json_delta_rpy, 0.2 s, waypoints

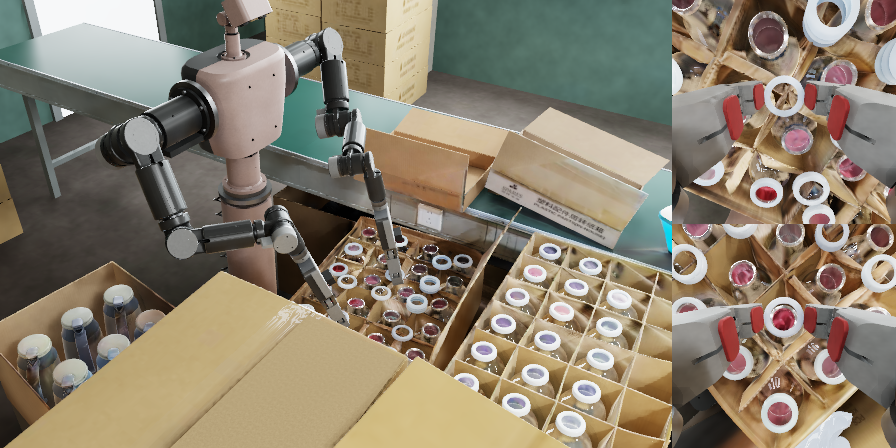R 435 -122 32, 23 32 -92, 80 -60 -1, 55. L 458 168 5, 19 14 -97, 56 -83 -1, 60. Camera 1226 -1293 1319, -47 68 -56, 83 56 0

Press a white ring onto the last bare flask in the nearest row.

{"right": {"rotation": {"roll": 0.1, "pitch": -0.1, "yaw": -0.1}, "grip": 0.51}, "left": {"position": {"x": -0.4, "y": -0.2, "z": 0.3}, "rotation": {"roll": -0.2, "pitch": -0.5, "yaw": -0.2}, "grip": 0.51}}
